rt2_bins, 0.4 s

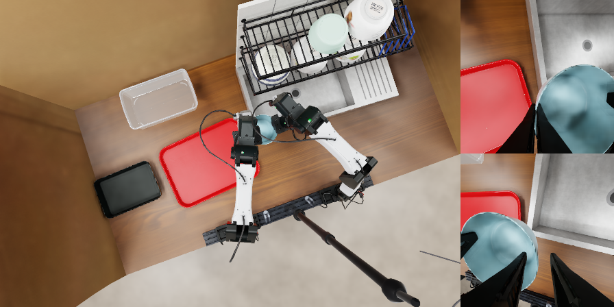R 375 -40 218, 18 20 -96, 8 -98 -19, 32. L 379 75 209, 36 -25 -90, -20 -96 19, 4. Camera 267 185 1306, 5 -1 -100, -34 -94 -1

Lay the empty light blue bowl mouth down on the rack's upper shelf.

0 128 128 128 128 128 128 255 128 128 128 128 128 128 255
